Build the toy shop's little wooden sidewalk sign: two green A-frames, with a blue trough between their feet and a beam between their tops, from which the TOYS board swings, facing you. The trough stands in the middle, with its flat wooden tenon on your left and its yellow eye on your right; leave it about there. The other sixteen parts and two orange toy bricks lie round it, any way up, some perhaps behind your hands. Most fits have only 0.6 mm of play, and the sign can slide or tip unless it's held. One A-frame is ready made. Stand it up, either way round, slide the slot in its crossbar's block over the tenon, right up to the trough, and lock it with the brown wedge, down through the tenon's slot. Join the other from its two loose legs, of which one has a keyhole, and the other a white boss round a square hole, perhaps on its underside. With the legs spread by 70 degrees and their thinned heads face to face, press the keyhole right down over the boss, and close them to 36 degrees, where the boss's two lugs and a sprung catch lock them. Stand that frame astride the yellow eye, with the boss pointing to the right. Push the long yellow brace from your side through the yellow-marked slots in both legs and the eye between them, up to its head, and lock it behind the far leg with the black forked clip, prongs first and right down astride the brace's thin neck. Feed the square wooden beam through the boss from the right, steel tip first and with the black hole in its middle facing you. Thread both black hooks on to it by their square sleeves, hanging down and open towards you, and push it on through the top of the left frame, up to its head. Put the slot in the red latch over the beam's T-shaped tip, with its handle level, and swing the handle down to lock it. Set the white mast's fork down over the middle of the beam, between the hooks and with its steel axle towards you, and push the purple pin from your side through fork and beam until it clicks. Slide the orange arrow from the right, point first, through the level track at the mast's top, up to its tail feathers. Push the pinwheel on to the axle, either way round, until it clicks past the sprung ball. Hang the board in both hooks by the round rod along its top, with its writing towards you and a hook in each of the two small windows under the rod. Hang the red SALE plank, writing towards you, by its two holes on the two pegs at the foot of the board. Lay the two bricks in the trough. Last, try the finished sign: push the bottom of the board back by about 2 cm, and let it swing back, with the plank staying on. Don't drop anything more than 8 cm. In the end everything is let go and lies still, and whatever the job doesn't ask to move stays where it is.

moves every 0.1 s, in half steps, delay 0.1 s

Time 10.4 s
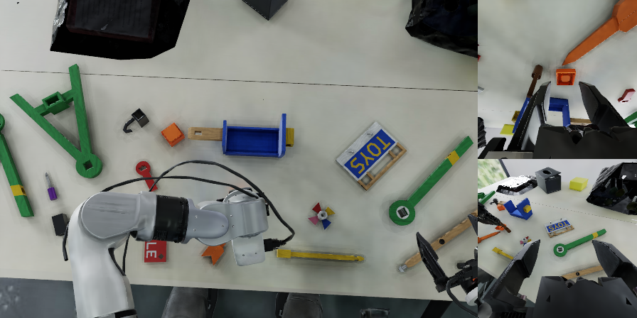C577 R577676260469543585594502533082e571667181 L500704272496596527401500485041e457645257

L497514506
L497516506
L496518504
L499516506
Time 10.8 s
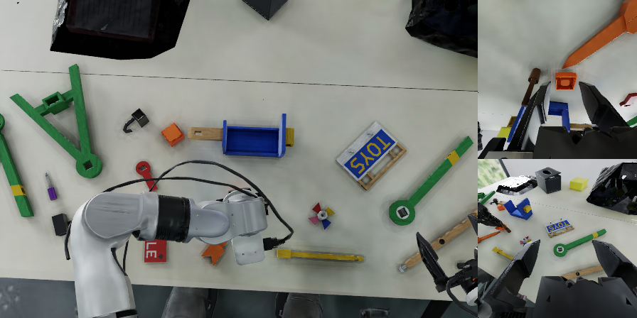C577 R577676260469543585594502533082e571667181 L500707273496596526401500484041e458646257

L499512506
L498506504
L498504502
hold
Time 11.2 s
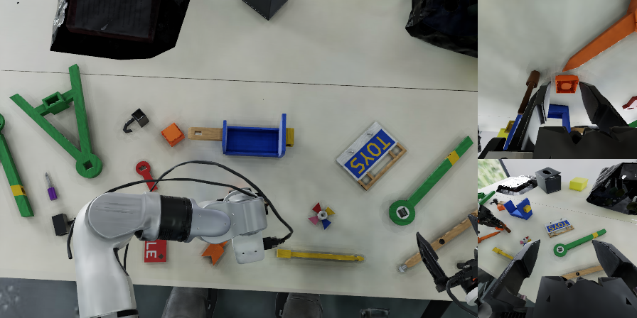C577 R577676260469543585594502533082e571667181 L500708273496596526401500484041e458647257

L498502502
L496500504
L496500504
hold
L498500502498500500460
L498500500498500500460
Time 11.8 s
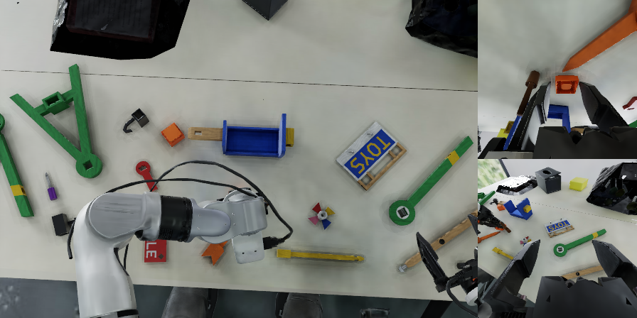C577 R577676260469543585594502533082e571667181 L500709273495596526401500484036e458647257

L498500500498500500469
L500500500500500500470
L500500500500500500470
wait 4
L500470498
L500442496
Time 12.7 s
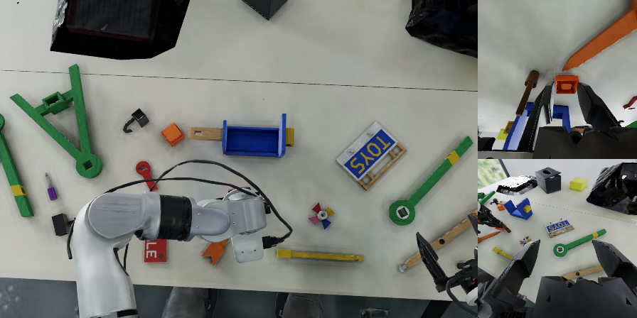C577 R577676260469543585594502533082e571667181 L500708274495596526401500484030e458647257

L510442521507506483490
L520462544513512467490
L529476580524518454490
L539478599534524449490
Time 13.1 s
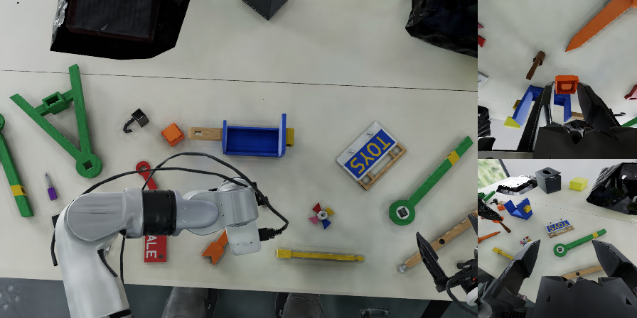C577 R577676260469543585594502533082e571667181 L501700278507595531402512487030e454643257

L543482607532522455490
L543486603527520462490
L543492579516512477490
L539496557507506489490
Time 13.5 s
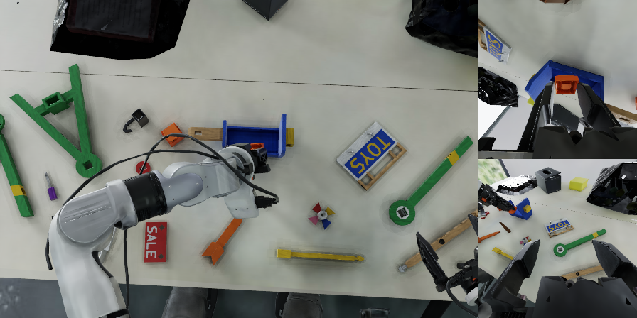C577 R577676260469543585594502533082e571667181 L508698295535583543408538502030e452644256

L529496534
L518492525
L507492513
L507492505
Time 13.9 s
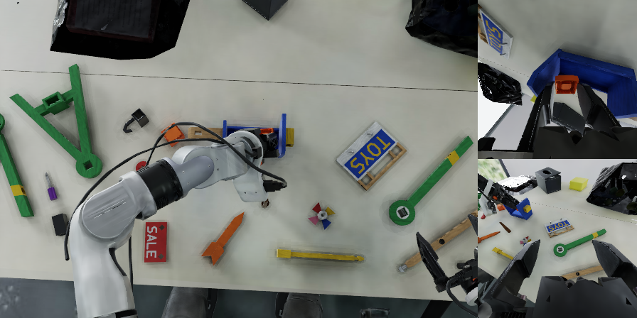C577 R577676260469543585594502533082e571667181 L513699301538582544408540504030e458645258

L504492504
L504492504
L504492504
L506492503
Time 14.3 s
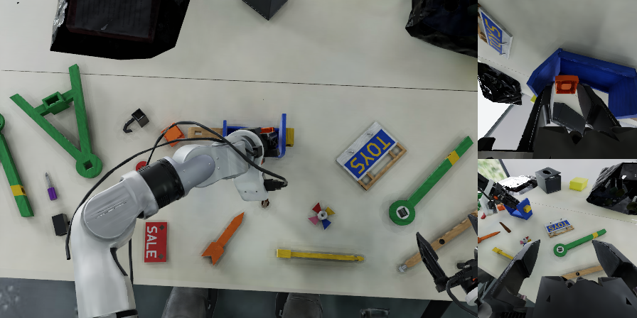C577 R577676260469543585594502533082e571667181 L513699301538582544408540504030e458645258

L504494502
L504496502
hold
hold
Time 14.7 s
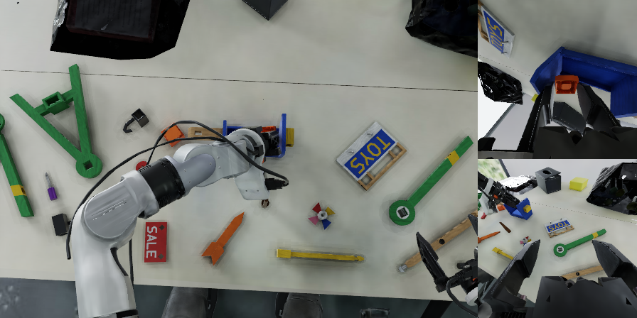C577 R577676260469543585594502533082e571667181 L513698301538581544409541504030e459645258

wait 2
L500506500
L502512502500498500490
L502514502
L498520500
L496522498
L496526498
